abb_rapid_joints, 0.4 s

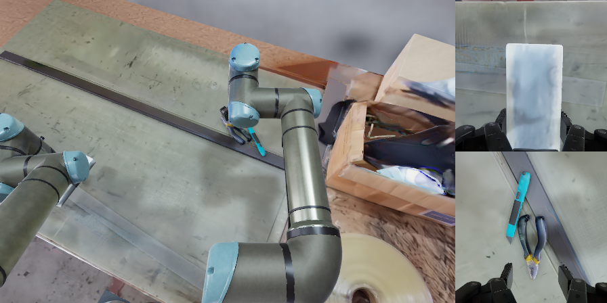R joints 112 -39 41 -103 -89 -38, 749 189 164, 14 9 -99, -87 48 -8, 58. L joints 121 -87 120 -123 -91 35, 320 611 110, 0 0 -100, 6 100 0, 60. Camera 220 -4 952, 42 19 -89, 40 -92 0
T_ROB_R: MoveAbsJ [112.3,-38.7,41.2,-102.6,-88.8,-38.0], vmax, fine, tool0;
T_ROB_R: g_MoveTo 57.9;
T_ROB_L: MoveAbsJ [120.7,-87.3,119.7,-122.7,-90.6,34.5], vmax, fine, tool0;
T_ROB_L: g_MoveTo 60.4;

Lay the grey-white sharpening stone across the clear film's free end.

T_ROB_R: MoveAbsJ [113.9,-28.8,33.0,-103.5,-89.1,-37.6], vmax, fine, tool0;
T_ROB_R: g_MoveTo 58.2;
T_ROB_L: MoveAbsJ [128.4,-78.6,119.1,-130.7,-90.6,39.2], vmax, fine, tool0;
T_ROB_L: g_MoveTo 20.6;
